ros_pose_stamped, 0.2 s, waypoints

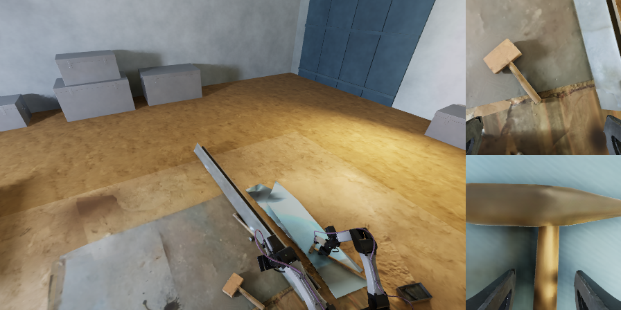R 458 -237 62, 28 22 -93, 62 -79 0, 45. L 270 275 459, 46 -1 -89, 1 -100 1, 90. Camera -311 623 1552, 80 -21 -56, -26 -97 0
right_pose: {position: {x: 0.4585, y: -0.2369, z: 0.0619}, orientation: {x: -0.929, y: -0.321, z: -0.171, w: 0.062}}
right_gripper: {position: 0.0446}
left_pose: {position: {x: 0.2700, y: 0.2755, z: 0.4591}, orientation: {x: 0.971, y: 0.005, z: 0.238, w: 0.006}}
left_gripper: {position: 0.0896}

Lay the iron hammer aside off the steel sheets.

right_pose: {position: {x: 0.4552, y: -0.2379, z: 0.0588}, orientation: {x: -0.930, y: -0.319, z: -0.168, w: 0.063}}
right_gripper: {position: 0.0444}
